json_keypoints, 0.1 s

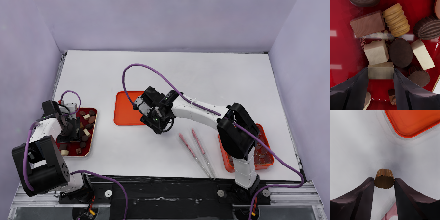R 259 26 64, 18 31 -93, 87 -49 0, 28. L 231 394 20, 37 3 -93, 8 -100 0, 35. Camera -186 -1 951, 52 0 -86, -1 -100 0
{"right": {"points": [237.7, -11.9, 176.0, 238.2, 37.7, 64.1, 280.3, 13.7, 64.2]}, "left": {"points": [187.1, 390.4, 132.1, 233.2, 367.2, 20.4, 228.6, 421.6, 20.5]}}

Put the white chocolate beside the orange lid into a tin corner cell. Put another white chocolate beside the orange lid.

{"right": {"points": [218.5, -77.7, 225.5, 236.0, -30.5, 114.9, 264.7, -55.3, 115.4]}, "left": {"points": [187.4, 387.3, 167.5, 230.4, 367.1, 55.0, 226.8, 412.4, 54.6]}}
